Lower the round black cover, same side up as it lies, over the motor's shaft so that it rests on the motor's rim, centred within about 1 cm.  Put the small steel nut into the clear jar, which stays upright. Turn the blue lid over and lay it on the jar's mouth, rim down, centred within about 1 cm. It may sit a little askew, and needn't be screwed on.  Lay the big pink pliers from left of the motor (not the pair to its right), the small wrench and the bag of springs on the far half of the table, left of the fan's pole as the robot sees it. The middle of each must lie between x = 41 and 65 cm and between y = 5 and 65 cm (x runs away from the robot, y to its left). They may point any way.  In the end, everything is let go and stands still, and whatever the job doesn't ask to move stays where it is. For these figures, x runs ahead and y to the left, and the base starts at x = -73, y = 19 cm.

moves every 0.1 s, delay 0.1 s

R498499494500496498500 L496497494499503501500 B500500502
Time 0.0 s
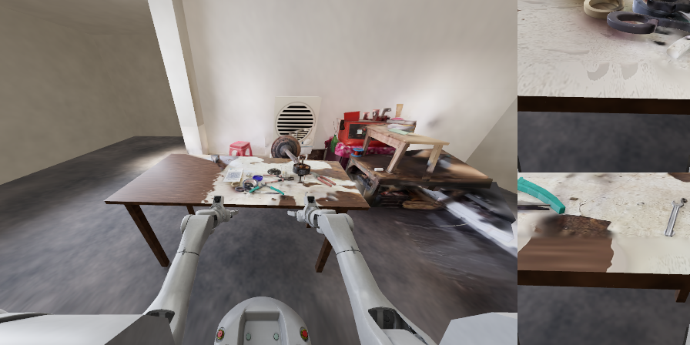C530 R560661411497563578600502502119e553600264 L453658411503563578600497499119e438600264 E500530

R497497489500492496500 L493494487497507502500
R494496474499484490500 L483487471494514504500
R492494462498477486500 L475481459491521506500
R494494454498473483500 L465476449489525508500
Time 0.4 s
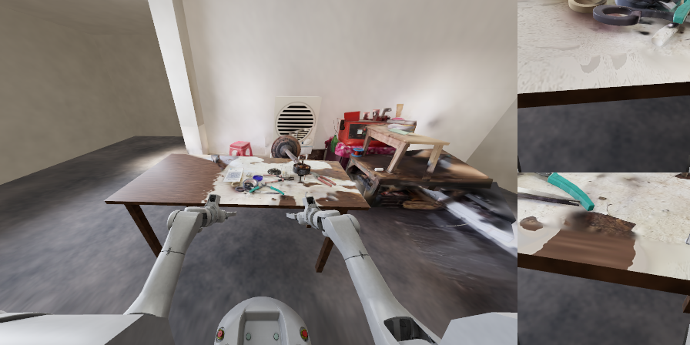C530 R557658407490563577599496515119e559602261 L451654405510566574599498488119e430599263 E500530

R495493452499471481500 L460473444488527509500
R495493450498470481500 L459471441488528510500
R495492451498469481500 L460471440489527510500
R495490452499469481500 L464471442490526510500
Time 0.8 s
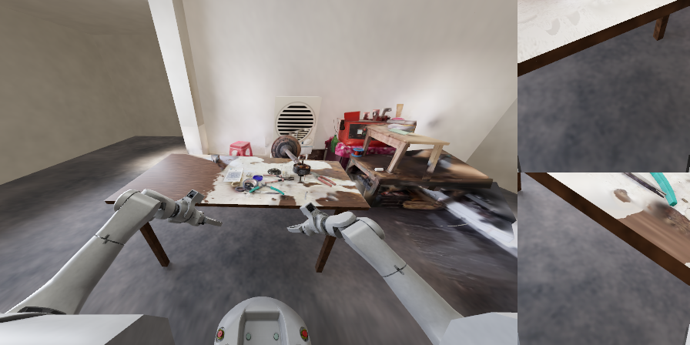C530 R551654385473569567577474558119e589598250 L437642380531580551585501447119e395575260 E500530

R495490451498470481500 L470473443490525509500
R496490449497470481500 L476478452492520508500
R497488449496470482500 L482485459493516506500
R498486449496469482500 L490492471494511504500e492462495
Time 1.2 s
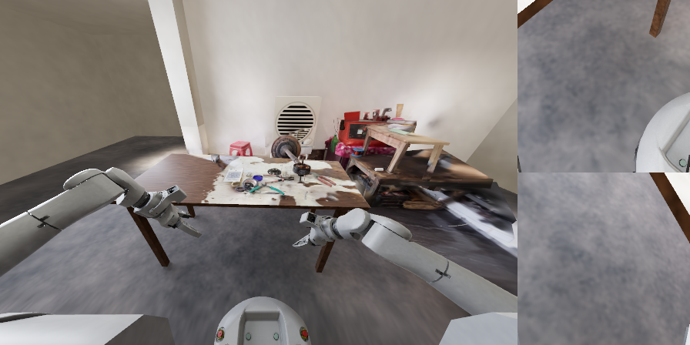C530 R548650367466578553542463582119e610586249 L427631362535588533566502425119e380551256 E500530

R499485450496469481500 L493496481496507502500e495472498
R501485449495470481500 L494498492499503502500
R502481452495471482500 L499502495
R503481456494472483500 L501501498
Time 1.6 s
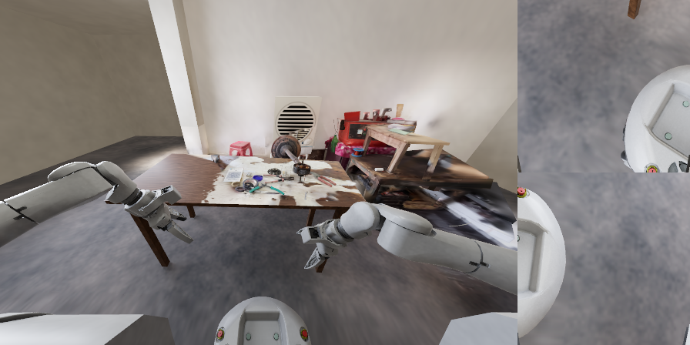C530 R546645340470592527487468594119e625567255 L424628354535590524557500418119e378540254 E500530

R502480459494474485500
R501482471497480488500
R500486477497484491500
R500487486498489493500
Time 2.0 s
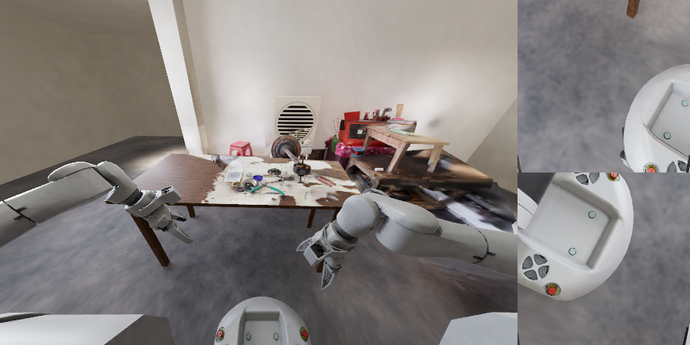C530 R547641321483598508452484586119e627561263 L425628354535590524556500417119e378540254 E500530

R504483499501492494500 Le499494501
R504481505503493495500 Le499494501
R503483507503493496500
R502485504502493496500
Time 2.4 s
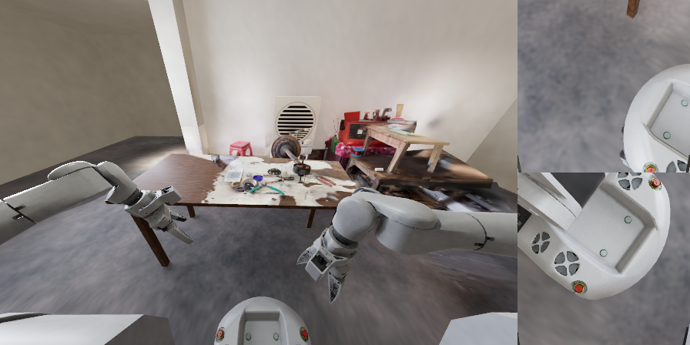C530 R548640312490599501440493580119e628551272 L425628354535591524557500418119e378539254 E500530

R501487499501493495500
R501484497501491494500
R500482496501488493500
R499485496500490494500e489470536
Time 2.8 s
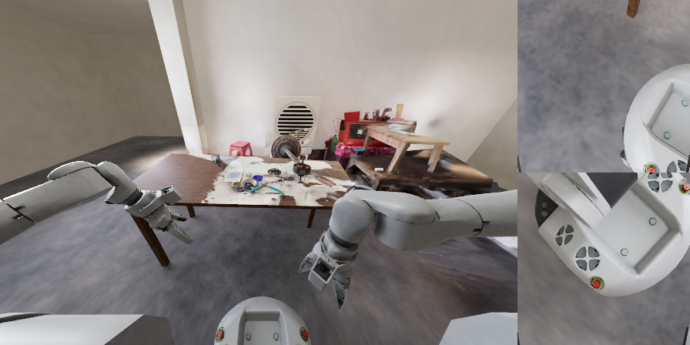C530 R549637305498600496430502572119e627542281 L425628354535591524556500417119e378539254 E500530

R499489498501492495500
R499494500501496498500
R500498499
hold
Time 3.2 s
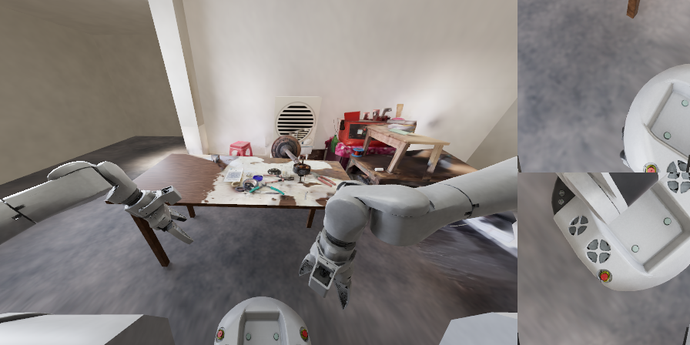C530 R549634304504600496425505566119e624535291 L425628354535591524556500417119e378539255 E500530

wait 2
B505499500
B510498500
B515497500
B519496499
B521495499
B522494500
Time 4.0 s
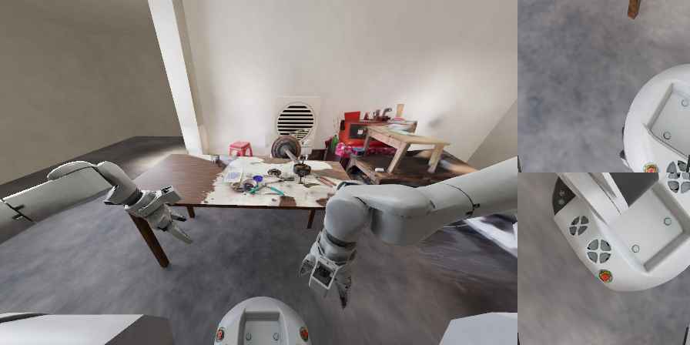C529 R550634300504600496424505565119e626535286 L426629349535591524557500418119e380539249 E500530

B522494500
B522494500
B522494499
B522494499
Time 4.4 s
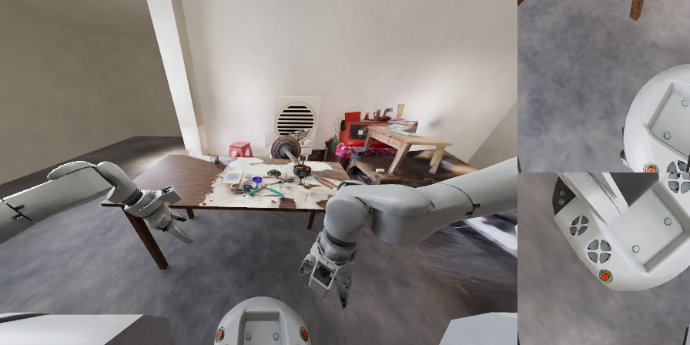C531 R548634301504600496425505566119e624535287 L424629350535591524556500417119e378539251 E500530

B522494499
B521494500
B521495500
B521495499
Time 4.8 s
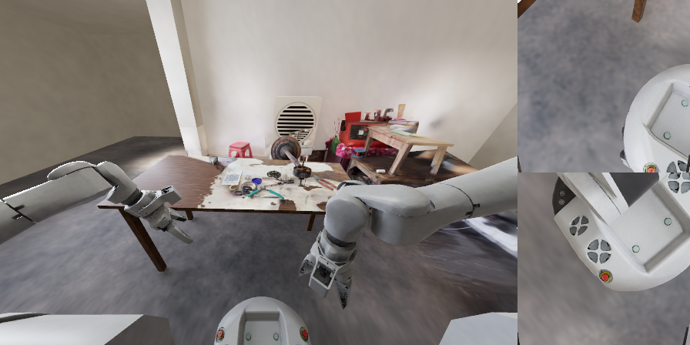C530 R549637302504600496425505566119e624538288 L425631352535591524556500417119e378542253 E500530

B522495499
B522494499
B522494499
B522494499
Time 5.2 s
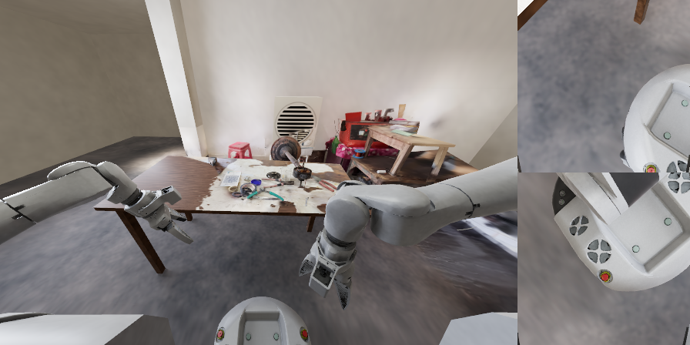C530 R551636303504600496424506565119e626537289 L427630352535591524557500418119e380541253 E500530

B522494499
B522494499
B522494499
B522494499
